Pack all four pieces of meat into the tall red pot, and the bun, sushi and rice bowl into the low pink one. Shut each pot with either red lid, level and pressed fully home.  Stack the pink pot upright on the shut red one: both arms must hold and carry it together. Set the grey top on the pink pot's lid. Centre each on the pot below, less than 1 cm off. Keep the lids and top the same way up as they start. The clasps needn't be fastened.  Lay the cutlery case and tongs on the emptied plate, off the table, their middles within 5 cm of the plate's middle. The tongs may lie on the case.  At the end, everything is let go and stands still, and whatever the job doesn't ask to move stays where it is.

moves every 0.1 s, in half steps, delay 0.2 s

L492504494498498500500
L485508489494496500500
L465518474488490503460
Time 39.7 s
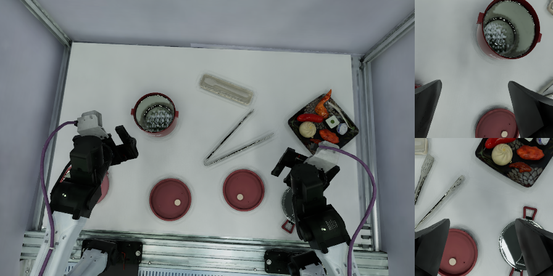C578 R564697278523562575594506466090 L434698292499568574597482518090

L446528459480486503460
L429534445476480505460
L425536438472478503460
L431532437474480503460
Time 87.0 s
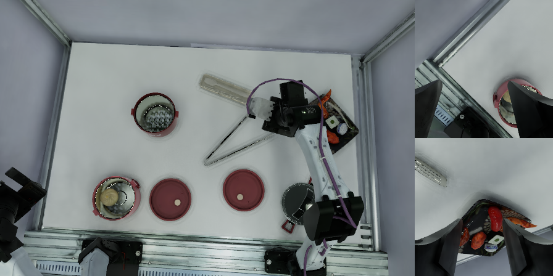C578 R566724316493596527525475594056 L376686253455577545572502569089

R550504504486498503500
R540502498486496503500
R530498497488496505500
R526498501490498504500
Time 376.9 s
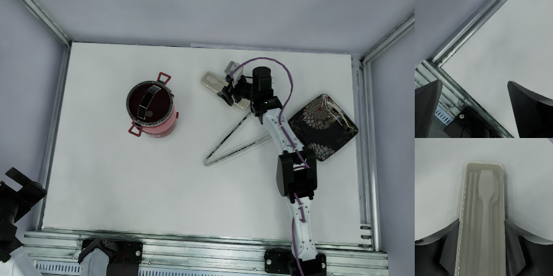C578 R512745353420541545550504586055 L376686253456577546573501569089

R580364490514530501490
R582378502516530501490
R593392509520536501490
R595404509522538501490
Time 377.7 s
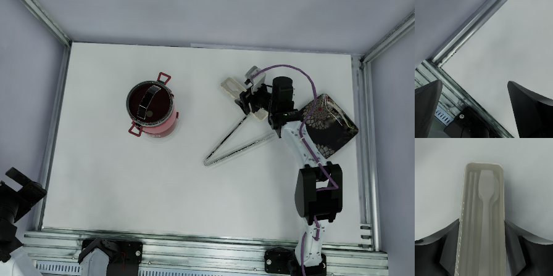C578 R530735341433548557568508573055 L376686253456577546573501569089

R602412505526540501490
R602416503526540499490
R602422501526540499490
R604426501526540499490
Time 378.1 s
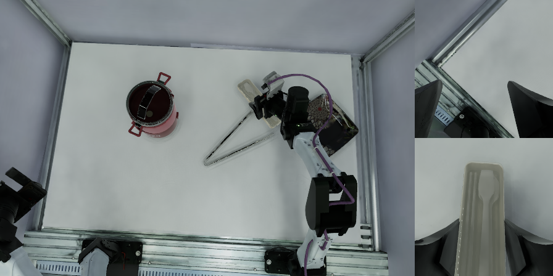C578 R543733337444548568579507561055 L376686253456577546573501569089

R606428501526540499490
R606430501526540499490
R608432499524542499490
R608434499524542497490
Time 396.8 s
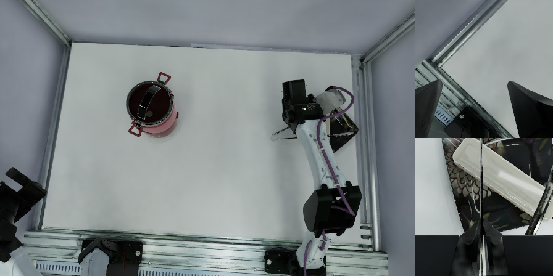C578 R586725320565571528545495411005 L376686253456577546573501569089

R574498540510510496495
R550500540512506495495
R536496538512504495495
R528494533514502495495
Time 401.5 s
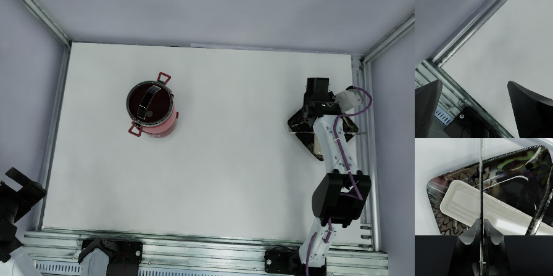C578 R604734326568568525536498407015 L376686253456577546573501569089

hold
hold
hold
R498492502
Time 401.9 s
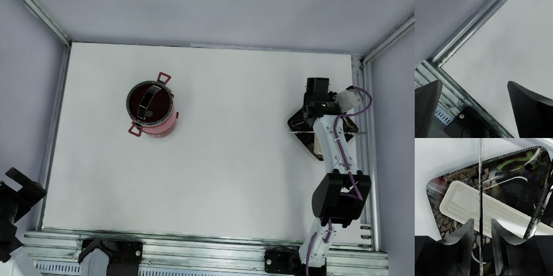C578 R604734326569568525536498407025 L376686253456577546573501569089

R498486502
R496470502
R494456502
R494438496
R493424488
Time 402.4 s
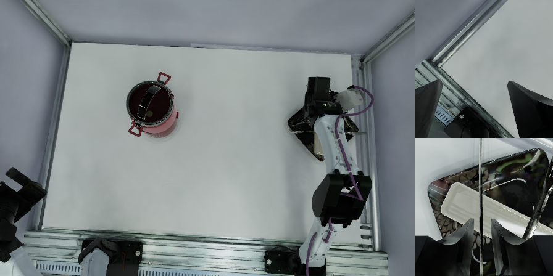C578 R604733326569568525536498407025 L376686253456577546573501569089

R488412469498498502540
R484400453498498502540
R479382429502498502540
R472372413504498502528
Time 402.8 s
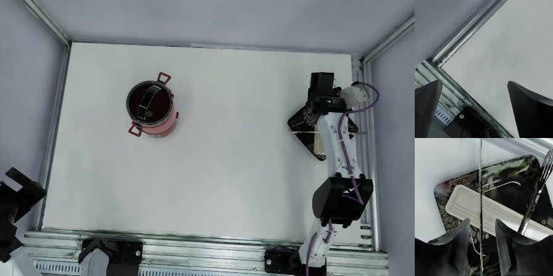C578 R604726325569569524536497407049 L376686253456577546573501569089

R471382397502500502523
R467398395498500502512
R468432409
R470458421492498502500
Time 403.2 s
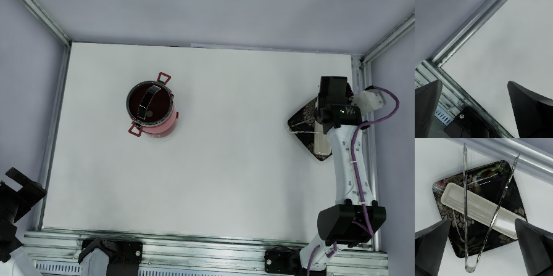C578 R603707315569568526535500407089 L376686253456577546573501569089

R477488441492500502500
R484502457494500502500
R485508473
R485508481
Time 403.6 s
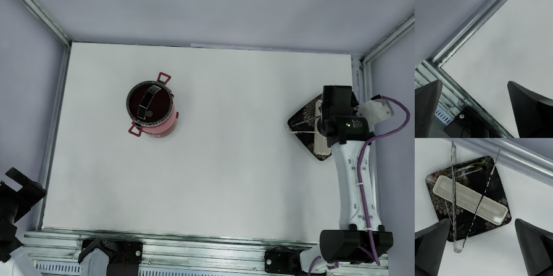C578 R601700306568568526536500407089 L376686253456577546573501569089

R485500487
R486494491
R488490493
R488490495
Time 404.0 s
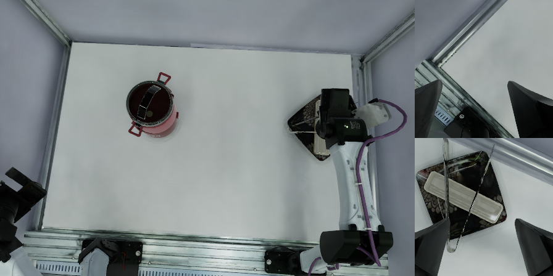C578 R600702304568569523535497407089 L376686253456577546573501569089

R488490495
R488490495
R488490495
R488490495
R488490495
R490492498
R496498500
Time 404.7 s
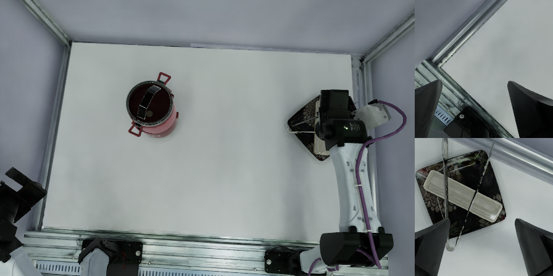C578 R600702303568569524536497407089 L376686253456577546573501569089

R498504502
R500506502
R500506502
R500506502
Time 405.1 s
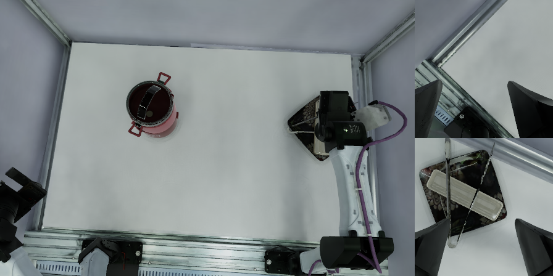C578 R599700303568569525536499407089 L376686253456577546573501569089

R500506502
R500506502
R500506502
R500504502
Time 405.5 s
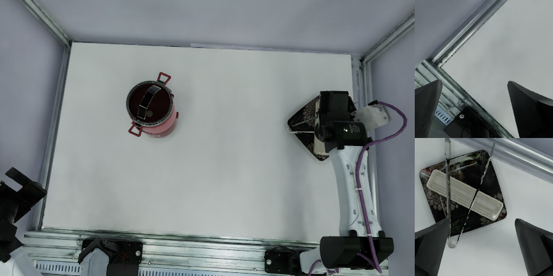C578 R599700303568569525536499407089 L376686253456577546573501569089

hold
hold
hold
hold
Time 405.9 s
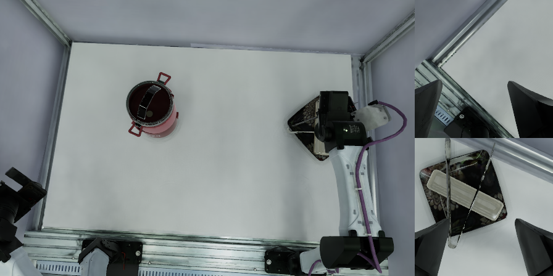C578 R599701303568569525536499407089 L376686253456577546573501569089

hold
hold
hold
hold
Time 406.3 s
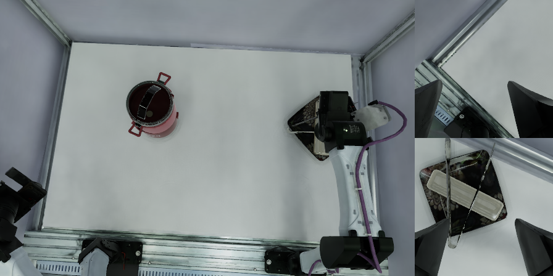C578 R599701303568569525536499407089 L376686253456577546573501569089

done
